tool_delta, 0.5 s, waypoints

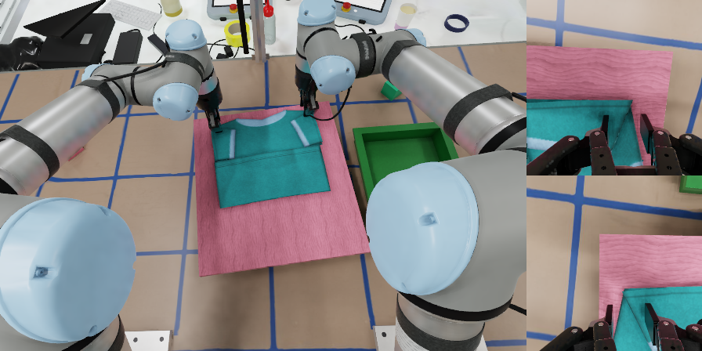R 91 702 532, 1 100 0, 18 0 -98, 36. L -173 702 483, 0 100 0, -18 0 98, 36. Camera 805, -5 91 41, 100 5 0

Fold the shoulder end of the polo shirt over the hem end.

R500500501501500500464 L500500501499500500464
